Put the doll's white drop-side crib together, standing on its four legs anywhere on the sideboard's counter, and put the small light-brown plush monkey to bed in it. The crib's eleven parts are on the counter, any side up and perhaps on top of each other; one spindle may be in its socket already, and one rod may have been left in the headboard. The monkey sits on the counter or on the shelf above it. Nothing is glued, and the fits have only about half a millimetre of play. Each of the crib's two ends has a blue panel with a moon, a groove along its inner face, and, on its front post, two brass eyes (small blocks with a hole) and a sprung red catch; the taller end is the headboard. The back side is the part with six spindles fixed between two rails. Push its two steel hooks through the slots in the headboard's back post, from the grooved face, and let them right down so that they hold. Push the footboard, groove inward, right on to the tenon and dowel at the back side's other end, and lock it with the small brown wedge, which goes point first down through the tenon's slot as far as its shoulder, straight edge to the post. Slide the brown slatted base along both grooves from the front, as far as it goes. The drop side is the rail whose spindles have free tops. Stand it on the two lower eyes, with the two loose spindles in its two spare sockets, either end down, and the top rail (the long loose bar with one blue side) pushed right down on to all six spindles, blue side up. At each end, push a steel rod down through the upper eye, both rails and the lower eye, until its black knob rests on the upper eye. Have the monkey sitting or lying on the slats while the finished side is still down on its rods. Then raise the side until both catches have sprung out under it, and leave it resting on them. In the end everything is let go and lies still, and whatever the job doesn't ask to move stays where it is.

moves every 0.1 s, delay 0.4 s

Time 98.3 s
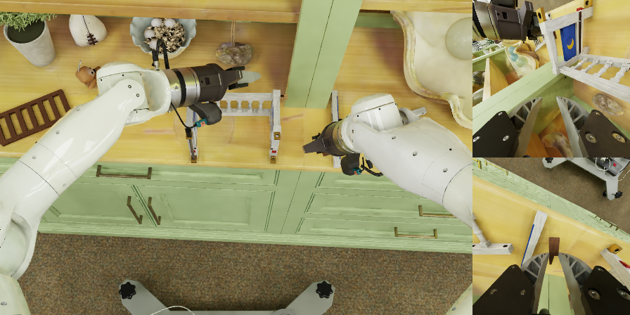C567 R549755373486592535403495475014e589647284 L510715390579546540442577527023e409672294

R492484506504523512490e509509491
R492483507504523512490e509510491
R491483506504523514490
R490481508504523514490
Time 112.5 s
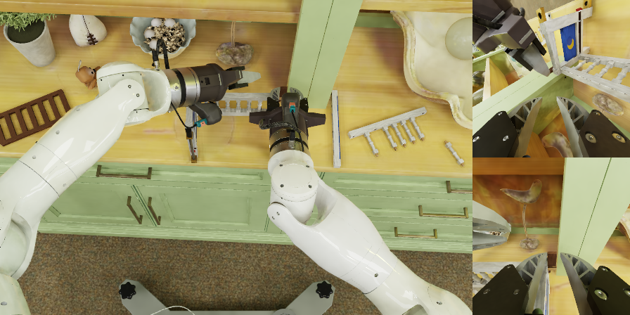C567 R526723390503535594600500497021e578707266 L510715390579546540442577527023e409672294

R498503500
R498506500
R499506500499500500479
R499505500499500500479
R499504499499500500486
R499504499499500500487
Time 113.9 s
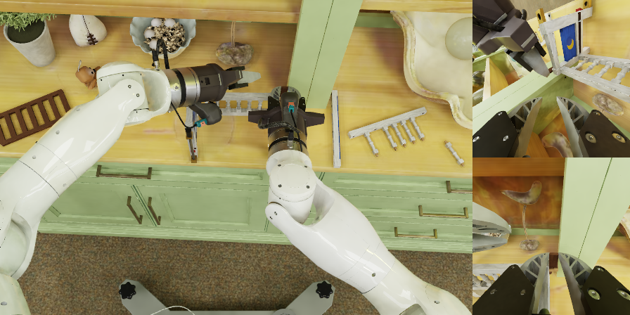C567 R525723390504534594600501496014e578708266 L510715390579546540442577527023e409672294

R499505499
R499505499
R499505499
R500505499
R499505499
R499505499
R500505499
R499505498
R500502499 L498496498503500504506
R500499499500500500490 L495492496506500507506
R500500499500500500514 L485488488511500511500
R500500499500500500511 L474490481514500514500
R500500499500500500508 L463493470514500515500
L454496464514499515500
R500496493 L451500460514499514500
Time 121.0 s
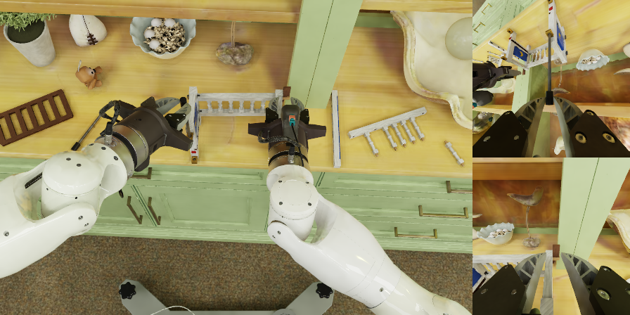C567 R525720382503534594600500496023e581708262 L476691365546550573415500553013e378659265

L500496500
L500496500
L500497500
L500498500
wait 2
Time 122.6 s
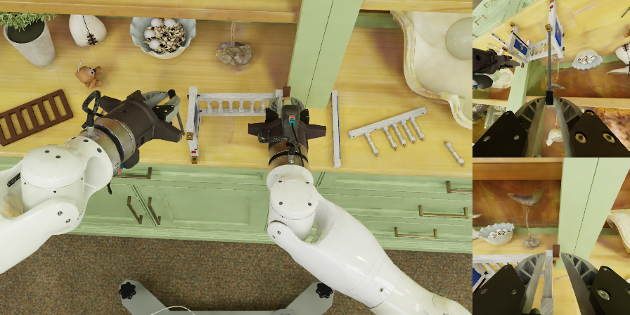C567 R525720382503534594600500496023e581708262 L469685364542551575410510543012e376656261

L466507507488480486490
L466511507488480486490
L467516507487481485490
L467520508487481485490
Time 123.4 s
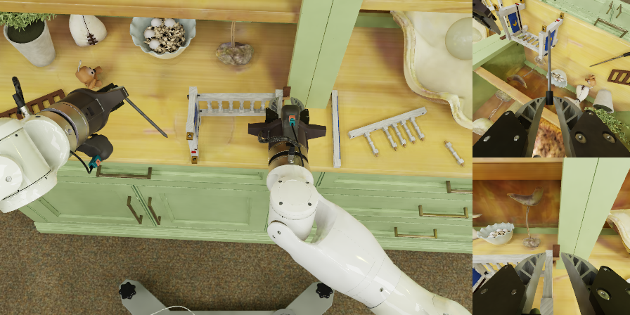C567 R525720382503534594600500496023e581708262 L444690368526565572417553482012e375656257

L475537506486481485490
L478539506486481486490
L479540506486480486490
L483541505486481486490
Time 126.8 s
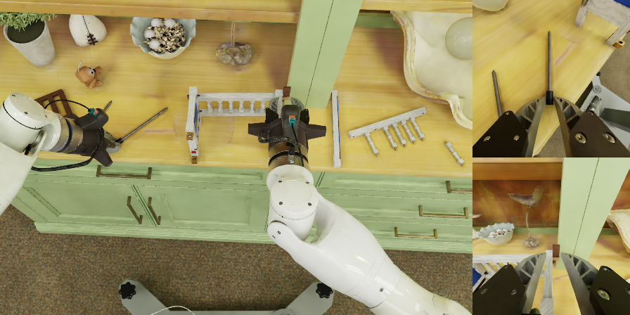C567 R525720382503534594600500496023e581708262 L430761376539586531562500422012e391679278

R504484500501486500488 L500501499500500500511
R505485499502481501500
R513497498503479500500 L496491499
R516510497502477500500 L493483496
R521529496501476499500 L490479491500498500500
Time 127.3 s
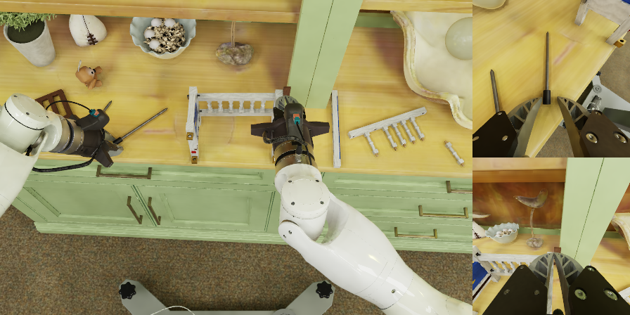C567 R524717382490534594599501510000e588703259 L431762375539587531562500422026e391679278

R524538497502476499500 L490478487500496500500
R523551496501476499500 L488481476500490500493
R522556496500477500500 L487484466499484500493
R517549499501480500500 L477484461498479501495
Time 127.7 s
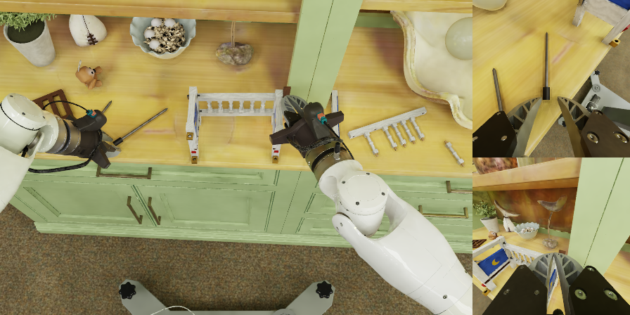C567 R527718380457529586590502544000e600692253 L429757373539587531563499422026e388678274

R512541501501483500500 L470481463498476501500
R507530503501488500500 L460482472498474501500
R505523504500492500500 L455484480498474502500e486477469
R503516502500494500500 L451486493498474502500e492480483
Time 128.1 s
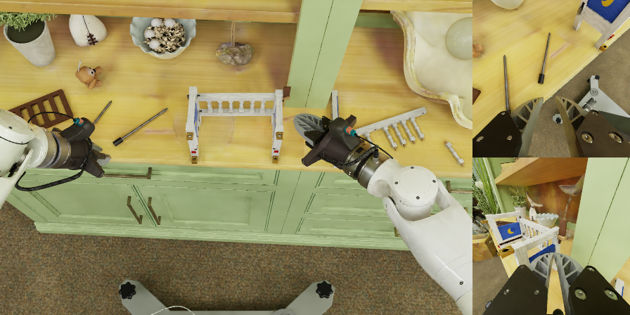C567 R533738377430527566569500573000e600691255 L424750362531587537578498438019e379674261

R502512502501495500500 L450487502497473502500
R501506502 L452489516498473501500
R500502502 L455491526499473501500
L464497536498473500500
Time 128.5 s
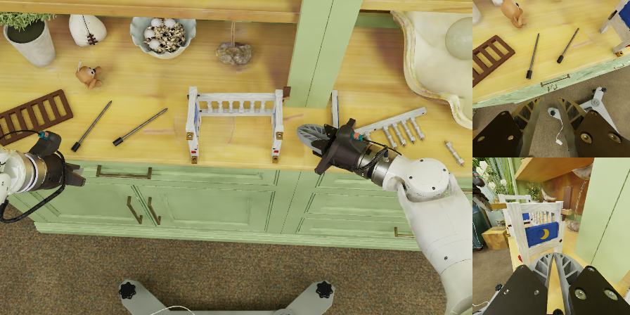C567 R534748377421526555557500582000e593696263 L408744354515589543596498472019e374670250

L472500543498474499500e519511545
L486503546499479499500e523505548
L491503544499482501500
L500504535500487500500
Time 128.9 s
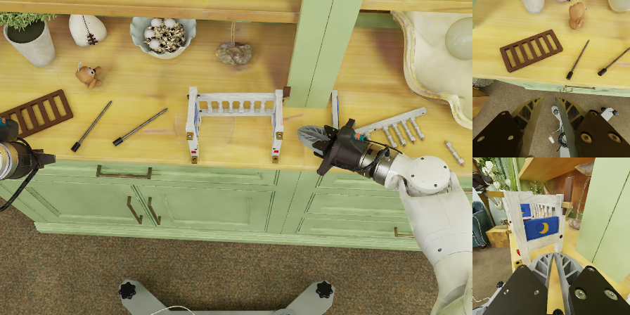C567 R535749377419526553555500583000e590697266 L387742362494591541599500513019e376671255

L505504527500491499500
L502503518500494500500
L501502515500496500500e511492516
L500501508e505491509
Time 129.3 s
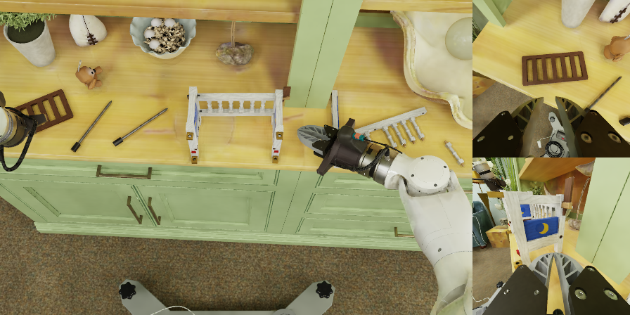C567 R535749378419526553555499584000e590697266 L382744378484592537592501539019e385674271

L499497504
L500497502
hold
hold
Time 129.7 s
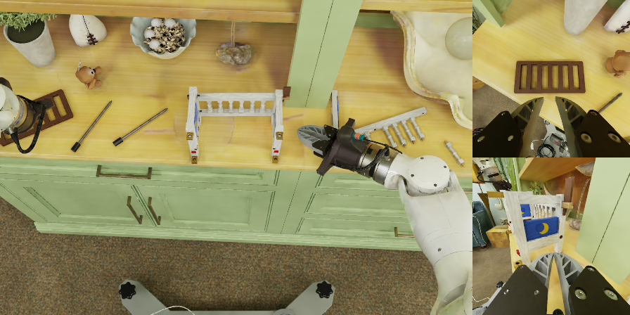C567 R535749378419526553555499584000e590697266 L382746383482592535590501544019e390674278

hold
L498512505
L497523507
L497521504
L499518503499501501500
L498517504
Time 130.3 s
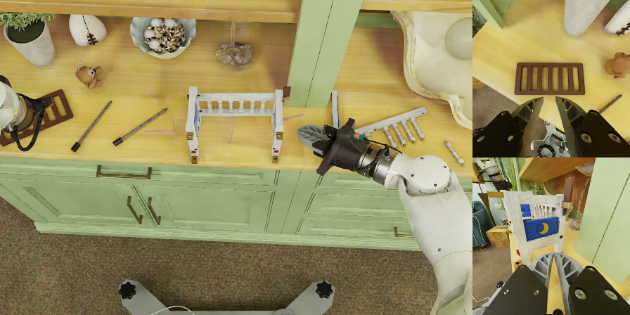C567 R535749378419526553555499584000e590697266 L382747385482592536590500544019e391674280

L498517503e505497506
L498514502e504496505
L497508502
L498506503
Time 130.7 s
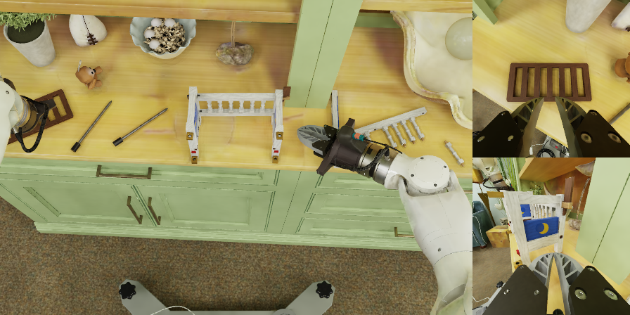C567 R535749378419526553555499584000e590697266 L381754387482592536590501544019e394675282

L499506503
L499505502
L499504502
L499505503
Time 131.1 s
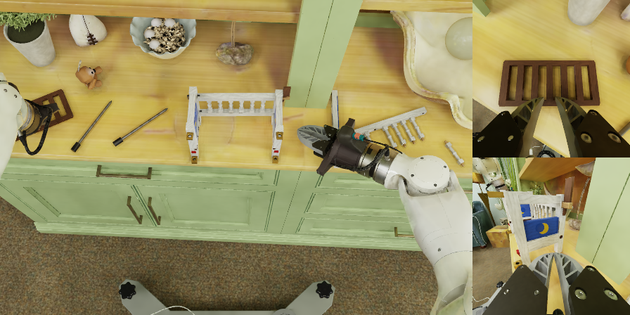C567 R535749378419526553555499584000e590697266 L380759388482592535590501544019e396675284

L499505503
L499503501500500500482e500496502
L500503499500501500482e498496500
L499501499500501501489
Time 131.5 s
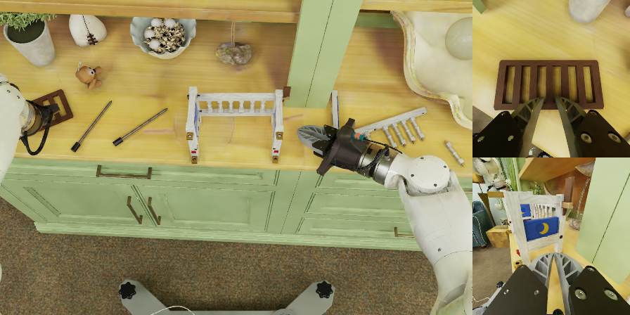C567 R535749378419526553555499584000e590697266 L380761389482592535590501544019e398675286

L499501499500500500489
L499501499500500500489
L499501498
L499501498
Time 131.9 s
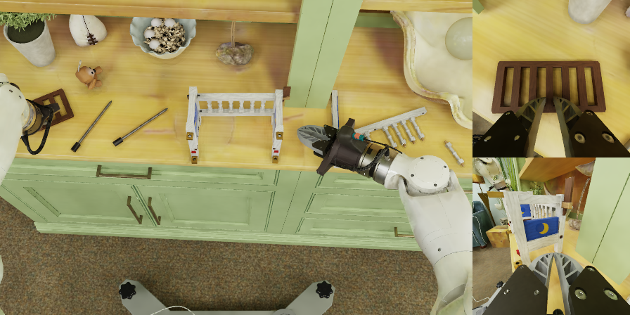C567 R535749378419526553555499584000e590697266 L380761389482592536590501543012e398674286

hold
hold
hold
L499492499
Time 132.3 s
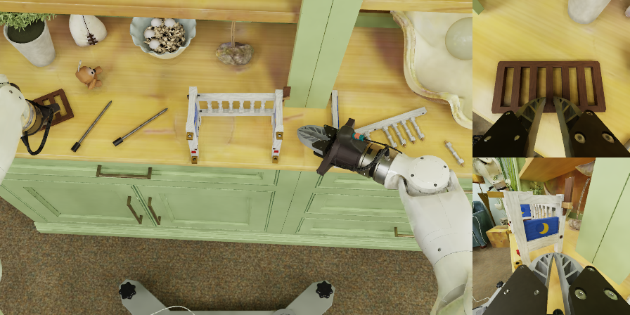C567 R535749378419526553555499584000e590697266 L380761389482591536590501543012e398674286

L499482499
L495476495500503500490
L492474492501505500490
L492477483501507500490
L498479479502508500490
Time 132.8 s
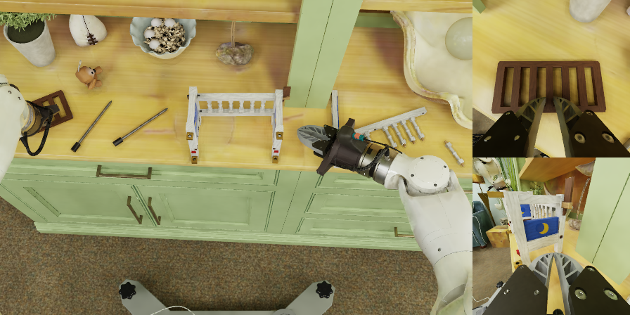C567 R535749378419526553555499584000e590697266 L379760388481592535590502544012e396673284

L513481473502509499490e471482467
L525483468501510499490e474481467
L537485468500510501490
L544485470501509501490
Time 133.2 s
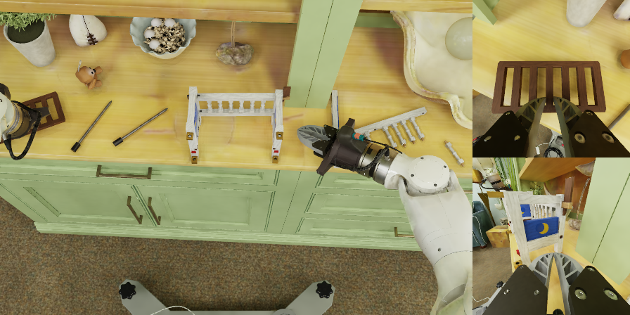C567 R535749378419526553555499584000e590697266 L378752382485592537594501534012e388669277

L553489472501510500490
L552491474501509500490
L554493476500508499490
L555495476500508499490
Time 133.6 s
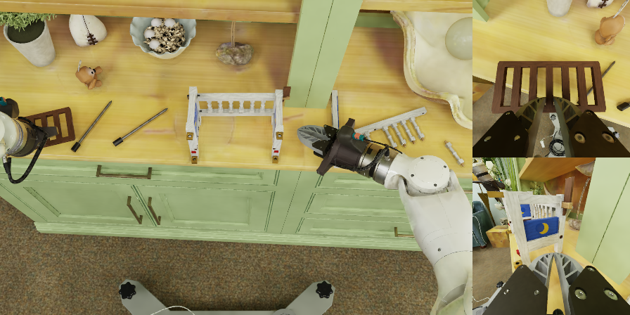C567 R535749378419526553555499584000e590697266 L393747369490592539598501522012e379664266

L557495478500508500490
L558497479500508500490
L561497482501508499490
L562498483501508499490
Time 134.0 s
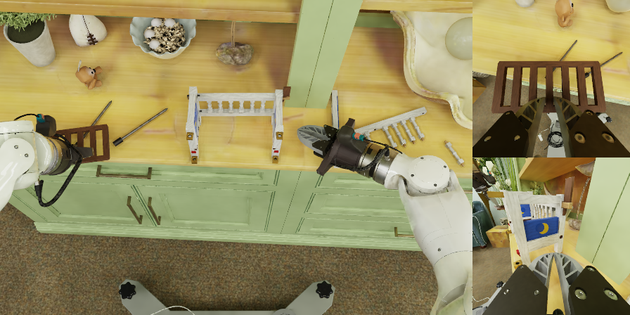C567 R535749378419526553555499584000e590697266 L414744358495592540599501511012e377664262

L562499483500508500490
L564500484500508500490
L565501486500506499490
L565502487500504499490e529503537
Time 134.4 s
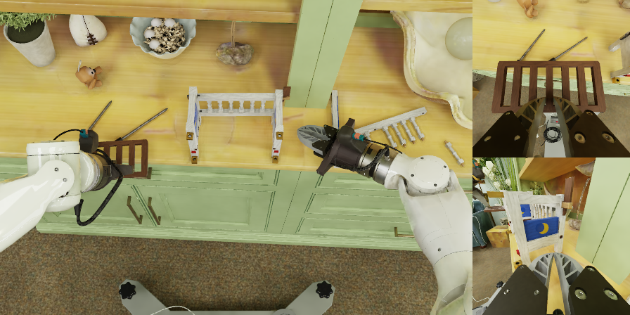C567 R535749378419526553555499584000e590697266 L436743350499591541600500502012e380665267

L565503489e535501539
L564502492
L564504496
L564507498
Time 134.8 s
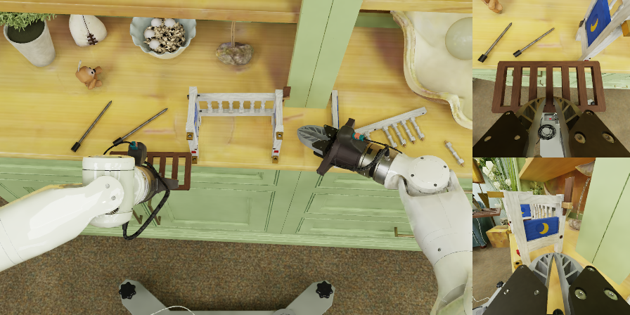C567 R535749378419526553555499584000e590697266 L459745344501592540600500497012e389668278

L555510501e547496530
L547510505e542490524
L532506511
L525504510
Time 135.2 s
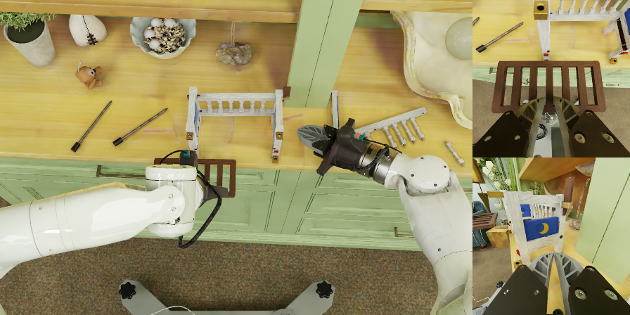C567 R535749378419526553555499584000e590697266 L483747342501592540600500496012e404669291

L515502510
L509500509e511488506
L504499506e506487504
L502496506
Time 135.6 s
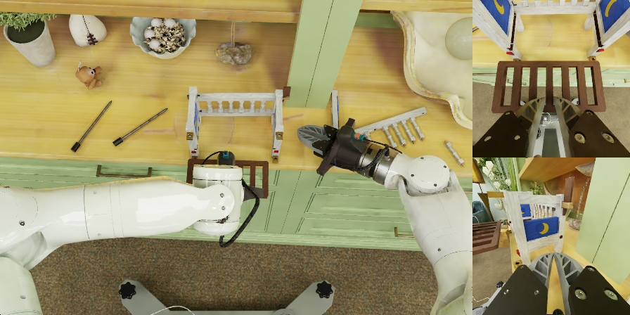C567 R535749378419526553555499584000e590697266 L496751344501592540600500495012e417668298

L502497503
L502498502
L502498502
L502497502
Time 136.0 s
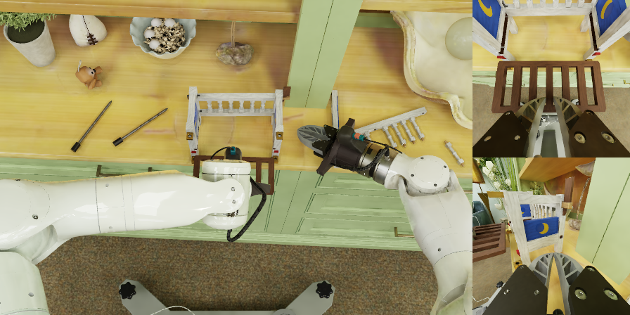C567 R535749378419526553555499584000e590697266 L498751346501592540600501495012e420666300

L502498501
hold
hold
hold
hold
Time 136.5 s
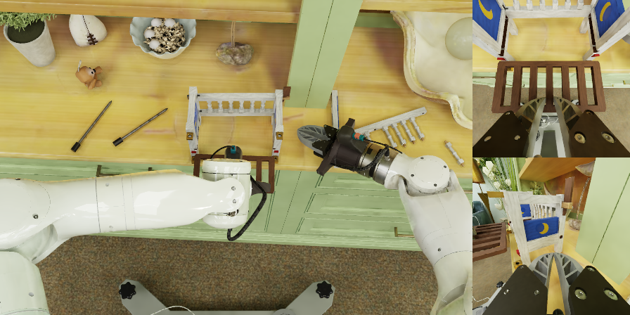C567 R535749378419526553555499584000e590697266 L498751346502592540600500495012e420666300

L500499504
L500500508500499501490
L499500508
L500500503e503493502
Le501493501
L499499502
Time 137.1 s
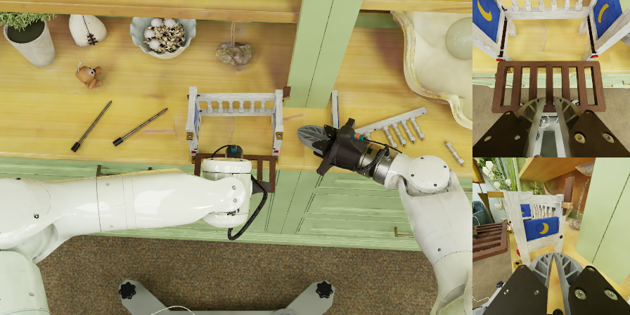C567 R535749378419526553555499584000e590697266 L498751348501591540600501495012e421666300

hold
L500500502
L500501502
L500501503e503491502
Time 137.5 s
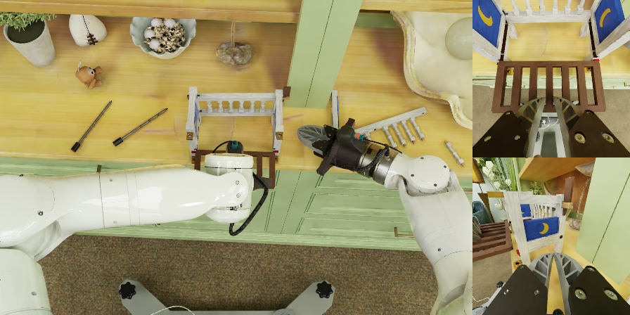C567 R535749378419526553555499584000e590697266 L498751349501591540600501496012e422664301

L500500504e503490502
L499499505
L499500505
L499500503
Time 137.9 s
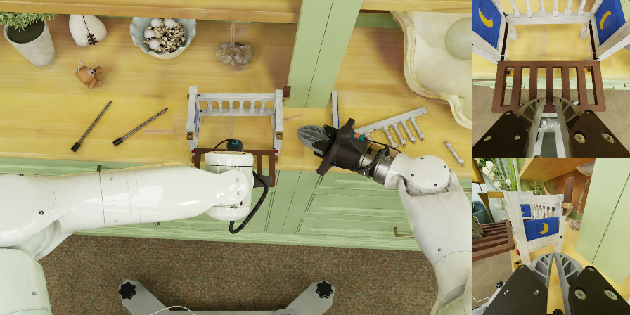C567 R535749378419526553555499584000e590697266 L499751350501592540600501496012e422664301

hold
hold
hold
L500500504
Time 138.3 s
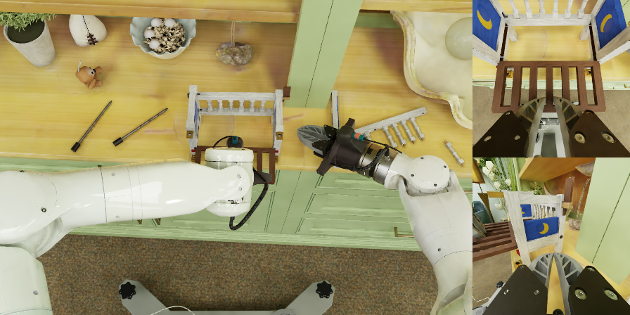C567 R535749378419526553555499584000e590697266 L498751351501592540600501496012e423662301

L500500507
L500500509
L500500509
L500500509499500500490
L501500509
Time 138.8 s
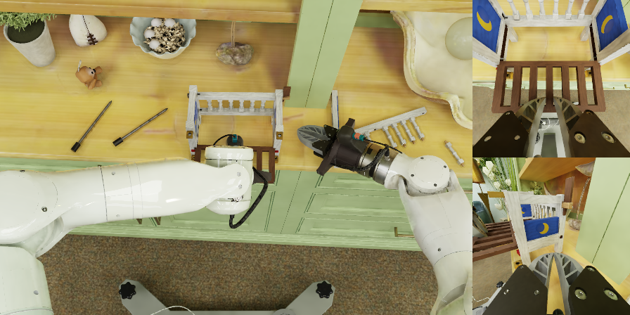C567 R535749378419526553555499584000e590697266 L498751353501592540600501496012e423662301

L501499512
L502499514
L502500516
L502500516
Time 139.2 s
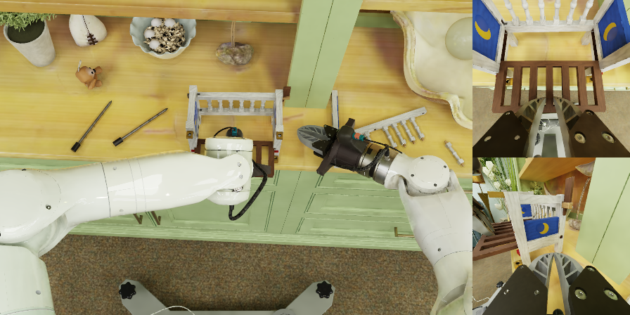C567 R535749378419526553555499584000e590697266 L498751356501592540600501495012e425662302

L501499516
L501500515
L501500510
L502500508
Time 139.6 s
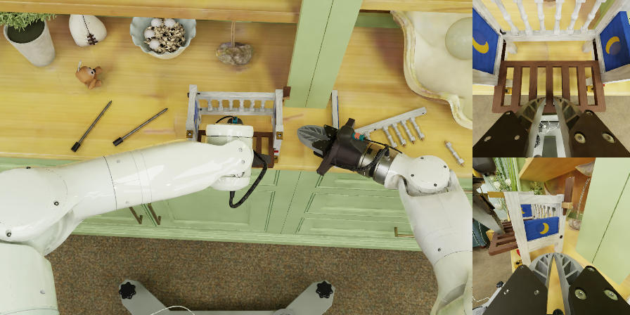C567 R535749378419526553555499584000e590697266 L499751362501592539600501495012e427662302

L502500509
L501500509
L501500507
L502500506
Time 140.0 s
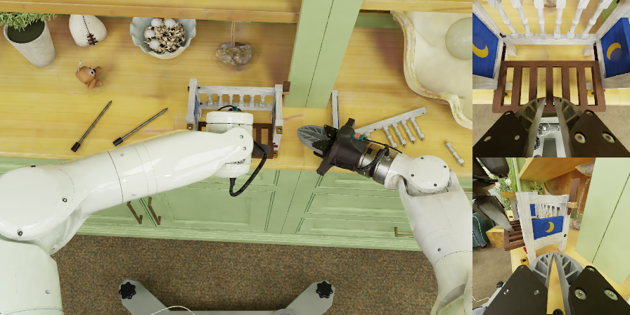C567 R535749378419526553555499584000e590697266 L499751367501592539600501495012e430662303

L502500506
L502500506
L501500505
L501500503
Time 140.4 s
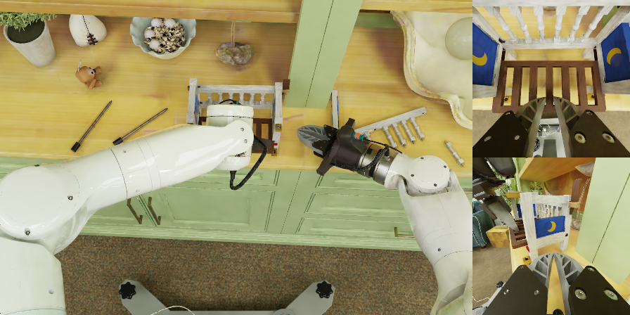C567 R535749378419526553555499584000e590697266 L499751370500592539600501496012e431662303

hold
hold
hold
L501500500500500499514
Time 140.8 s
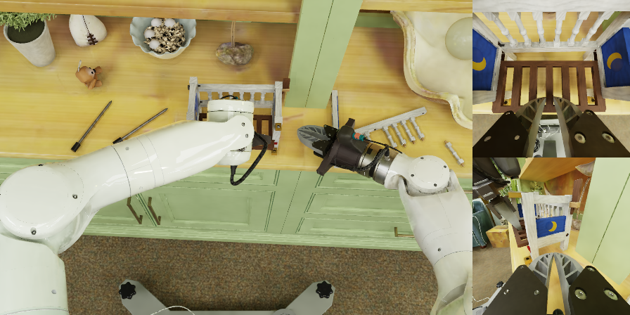C567 R535749378419526553555499584000e590697266 L499751372500592539600501496012e432662303

L501500500500500499508
L500500500500500500505
L499502499
L499501499
hold
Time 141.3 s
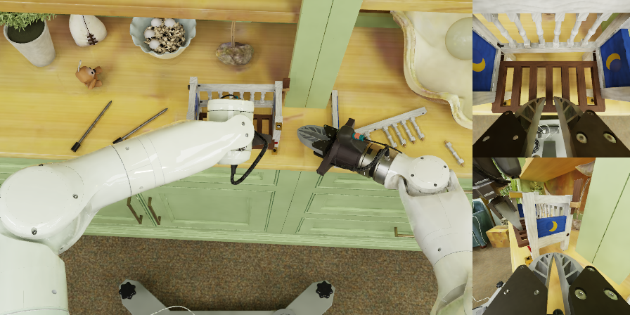C567 R535749378419526553555499584000e590697266 L499750372501592540600500495019e432662303

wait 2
L499498499
L499496498
L499493498
L499491500
L499492494
L500495487
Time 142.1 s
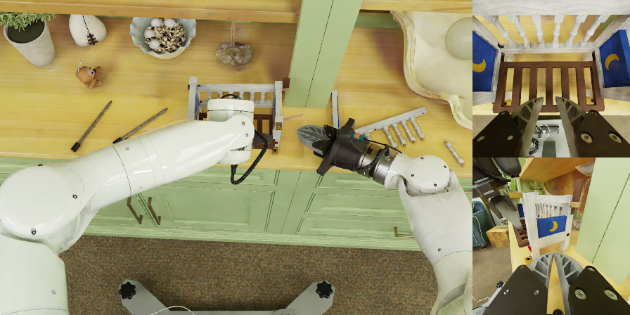C567 R535749378419526553555499584000e590697266 L499750372501592539600501495019e432662303

L501497483
L500497483
L500500490
L500503498
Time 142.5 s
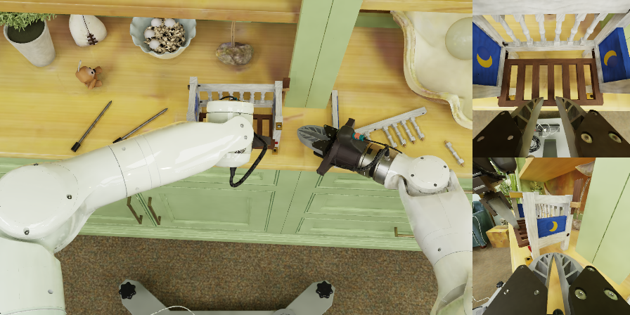C567 R535749378419526553555499584000e590697266 L499749368500592539600501495019e430661303

L499505501
L500507500
L500504505
L501501509
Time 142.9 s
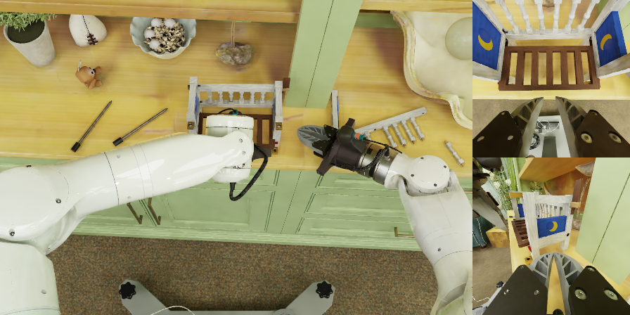C567 R535749378419526553555499584000e590697266 L499749364501592539600501495019e428661302

L502498510
L503498509
L502498510
L502498510
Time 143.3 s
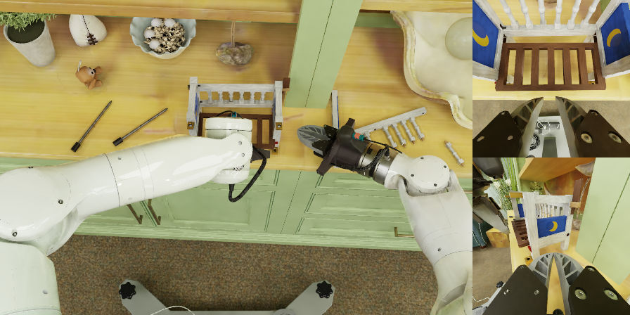C567 R535749378419526553555499584000e590697266 L498752365500592539600501496019e428662302

L502498507
L503499506
L503499506
L502498507
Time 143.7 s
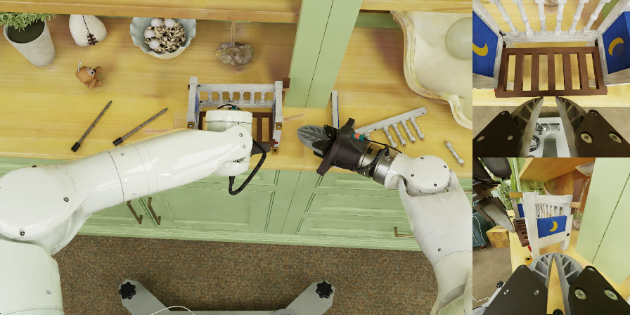C567 R535749378419526553555499584000e590697266 L498752368500592539600501496019e430662303

L502498507
L502498506
L503498503
L503498502
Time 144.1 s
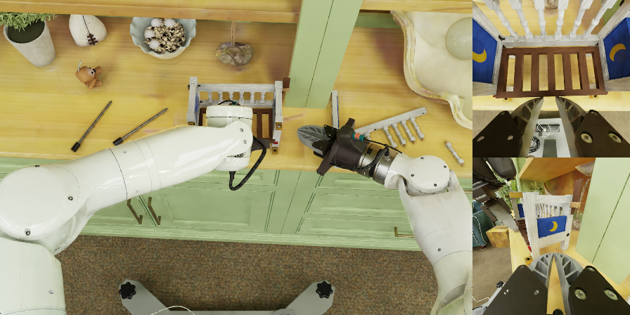C567 R535749378419526553555499584000e590697266 L498752370500592539600501496019e431662303

L502498501
L502498501
L502498501
L502498501
